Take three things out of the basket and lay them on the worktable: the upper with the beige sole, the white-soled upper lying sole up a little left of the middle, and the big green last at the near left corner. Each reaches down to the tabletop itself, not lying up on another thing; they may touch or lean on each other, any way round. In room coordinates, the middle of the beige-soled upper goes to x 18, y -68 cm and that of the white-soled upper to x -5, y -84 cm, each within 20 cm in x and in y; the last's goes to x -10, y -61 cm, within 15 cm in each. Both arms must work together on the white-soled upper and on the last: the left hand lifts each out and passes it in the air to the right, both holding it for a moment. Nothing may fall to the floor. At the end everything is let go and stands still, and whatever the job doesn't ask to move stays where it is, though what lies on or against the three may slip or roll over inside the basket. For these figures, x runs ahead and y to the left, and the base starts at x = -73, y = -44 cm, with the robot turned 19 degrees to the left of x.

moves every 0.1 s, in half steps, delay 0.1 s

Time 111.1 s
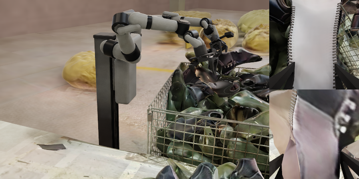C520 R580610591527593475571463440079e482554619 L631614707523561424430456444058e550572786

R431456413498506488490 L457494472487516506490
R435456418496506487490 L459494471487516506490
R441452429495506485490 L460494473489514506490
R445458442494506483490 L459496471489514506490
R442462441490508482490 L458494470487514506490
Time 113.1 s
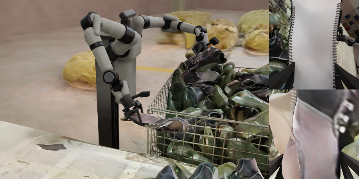C520 R507662576559575471479479404079e448556628 L591612681471532410428431499058e551577788

R443602538519528475490 L453494467487516506490e513524494
R440606541520526477490 L454496469487516506490e515526493
R444604542519526475490 L454494471488516508490
R460602537518522477490 L454492471487516506490
R473602532516516480490 L454488469487516506490
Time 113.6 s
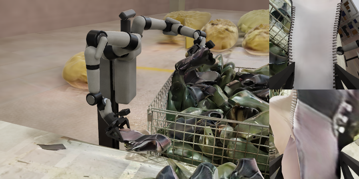C520 R488688584564568464452499412079e455574615 L581613674458523412433427513058e553582786

R494590525510506486490 L454490469487518506490
R501584521504500494490 L454494469487518506490
R515572512 L456494470489514506490
R517562501500500494490 L458494474489514506490
R515550501 L463492478491512505490
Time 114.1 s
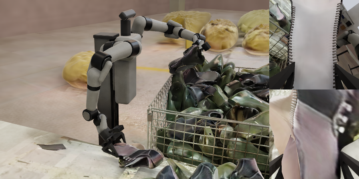C520 R484710588566566465448507415079e460598610 L572612668447514416438426527058e556586783

R514542504 L469494483491510505490
R515526506 L479494488493508504490
R515514501 L484496491495506504490
R520502502500498494490 L490496495
R518496496 L495496497
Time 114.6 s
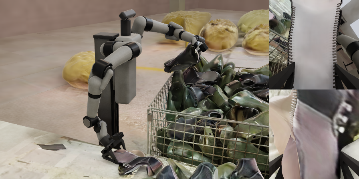C520 R484718588566566465447507415079e461607610 L567611665442509419442426533058e558588781

R516494497 L495496497
R516494497 L497496497
R516494497 L497498497
R516494499 L497496499
R512494498 L497496499
R508496499
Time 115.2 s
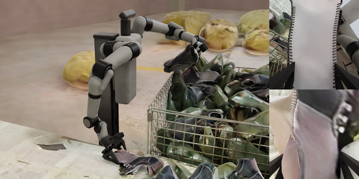C520 R485718588567565465448508415079e461607610 L567611665442509419442425534058e558588780

R509498501
R506498500
hold
hold
hold
R501500502500500500514
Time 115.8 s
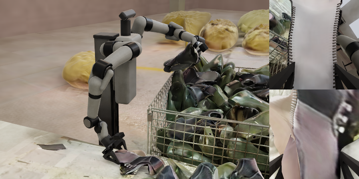C520 R486718588568565465448508415079e461607610 L566611665442508419443425534058e558588780

R500500500500500500512
R500500500500500500511
R497502503
R495502504
R495504504
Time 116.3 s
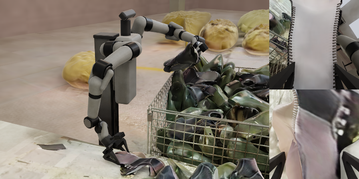C520 R486717587568564464448508415088e461606610 L566611665441508419443425534058e558588780

R497504503
R493492504
R489482506
R478458511
R471436514
R471416514
R479408513
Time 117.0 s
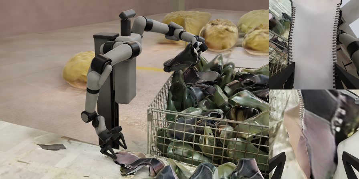C520 R482709591568565466448509415088e459598610 L566611665441508419443425534058e558588780

R510396518509486489500
R536388520522472478500
R552382516526468477500
R561382518526470477500
R568384522525468475500e498408539
